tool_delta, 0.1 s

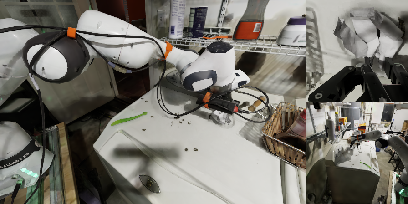R 318 407 457, 36 91 20, -72 14 68, 27. Camera 444, -2 60 80, 100 4 0

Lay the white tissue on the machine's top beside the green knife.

R513506508499503500473
